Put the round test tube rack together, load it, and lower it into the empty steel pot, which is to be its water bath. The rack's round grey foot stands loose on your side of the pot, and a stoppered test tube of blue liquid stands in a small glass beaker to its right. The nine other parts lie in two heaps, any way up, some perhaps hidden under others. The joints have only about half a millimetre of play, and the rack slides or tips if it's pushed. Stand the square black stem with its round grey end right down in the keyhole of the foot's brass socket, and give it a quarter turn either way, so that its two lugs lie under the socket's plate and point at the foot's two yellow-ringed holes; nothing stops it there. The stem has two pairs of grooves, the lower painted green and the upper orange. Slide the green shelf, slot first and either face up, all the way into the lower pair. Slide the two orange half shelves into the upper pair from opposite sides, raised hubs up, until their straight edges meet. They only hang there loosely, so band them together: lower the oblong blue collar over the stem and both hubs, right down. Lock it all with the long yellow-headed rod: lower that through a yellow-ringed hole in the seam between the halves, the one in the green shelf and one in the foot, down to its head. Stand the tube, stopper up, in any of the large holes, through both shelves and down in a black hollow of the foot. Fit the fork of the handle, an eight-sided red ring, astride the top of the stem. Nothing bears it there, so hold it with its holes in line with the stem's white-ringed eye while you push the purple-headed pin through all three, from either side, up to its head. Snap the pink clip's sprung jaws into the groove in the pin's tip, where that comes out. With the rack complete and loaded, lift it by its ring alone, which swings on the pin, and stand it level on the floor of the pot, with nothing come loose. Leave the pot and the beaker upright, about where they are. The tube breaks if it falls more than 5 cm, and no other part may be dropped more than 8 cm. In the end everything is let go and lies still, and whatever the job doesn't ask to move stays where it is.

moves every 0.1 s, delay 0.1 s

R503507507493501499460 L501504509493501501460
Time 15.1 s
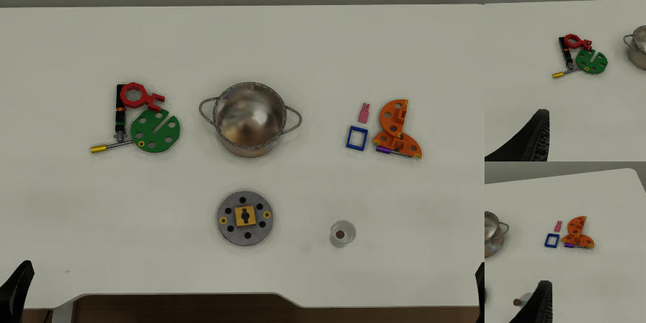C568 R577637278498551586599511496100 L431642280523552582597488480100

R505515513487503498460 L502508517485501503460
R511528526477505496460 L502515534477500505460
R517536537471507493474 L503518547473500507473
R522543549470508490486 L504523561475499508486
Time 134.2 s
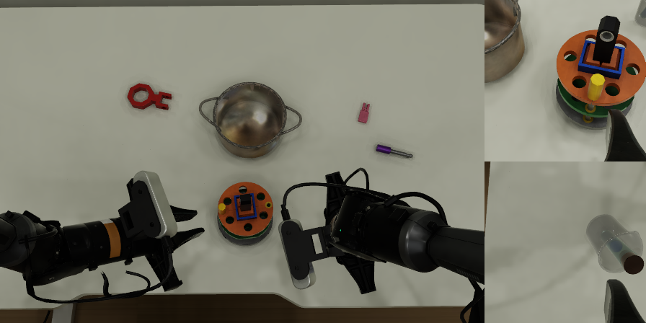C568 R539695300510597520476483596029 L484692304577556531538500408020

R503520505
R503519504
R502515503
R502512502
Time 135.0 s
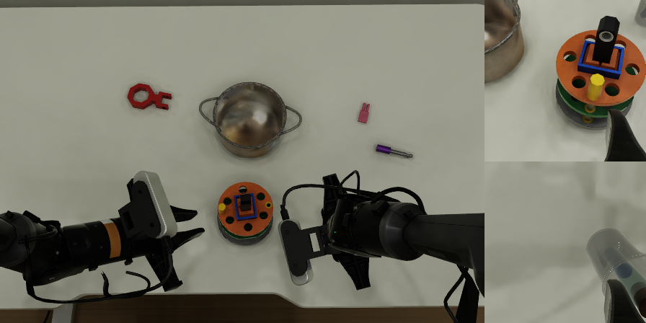C568 R539703303509597521476482595028 L484692304577556531538500408020

R502501499499500500494
R502501498499500500494
R502501498500500500494
R501500499500500500494
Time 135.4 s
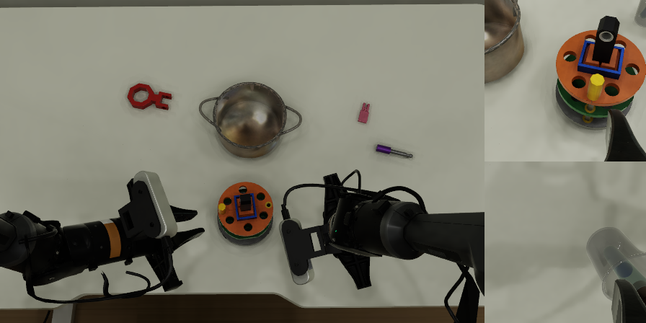C568 R540703303509597520476483596020 L484692304577556531538500408020

R500500499500501500494
R500499500500500500494
R500499500500500500495
R500499500500500500495
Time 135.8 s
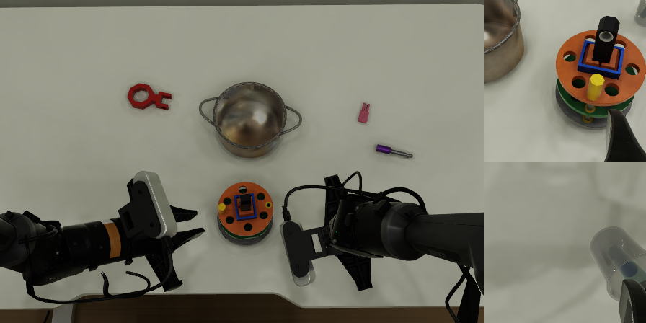C568 R540704302510598520476483596013 L484692304577556531538500408020

R500499500500500500495
R500499501500500500495
R499496500500500500507
R498492500
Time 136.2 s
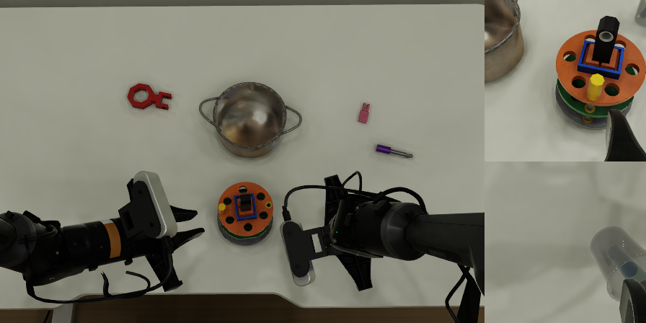C568 R540704302509598520476483596012 L484692304577556531538500408020

R497483499
R496475499
R495467498
R494463497
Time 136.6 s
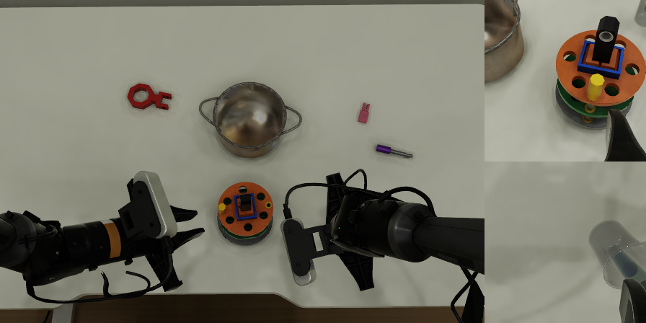C568 R540699302509598519477483596012 L484692304577556531538500408020

R494466497
R495471498
R496481499
R497489500
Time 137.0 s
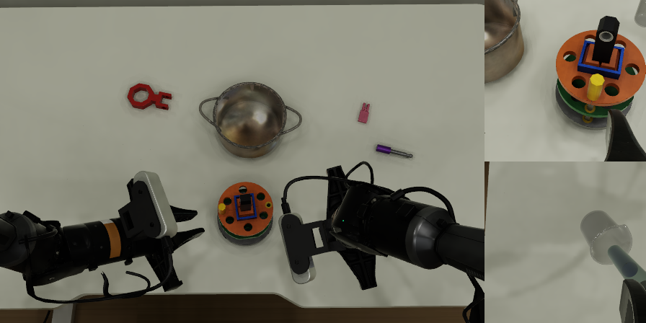C568 R539690301510598519477483596012 L484692304577556531538500408020

R497494501
R497495501
R497495502
R497495502
R498496501
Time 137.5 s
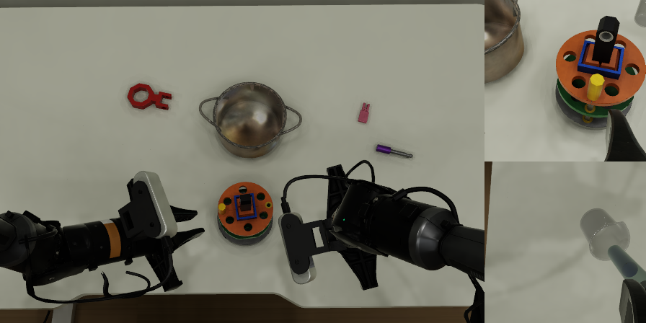C568 R539689301510598519477484596012 L484692304577556531538500408020

R499497501
R499499500
hold
hold
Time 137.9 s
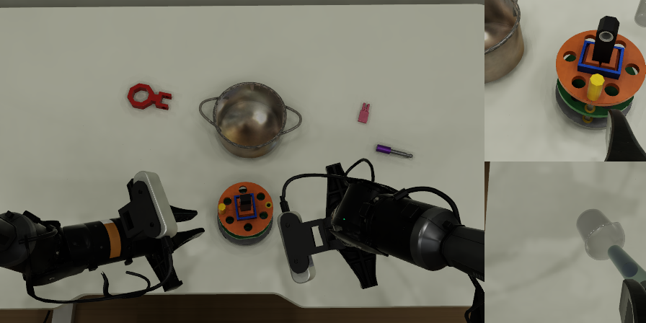C568 R538688301509598520476483596012 L484692304577556531538500408020

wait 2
R495497504500501502500
R489493508500502503500
R478487515499503506500
R470483521498504507500
R462483526494505509500
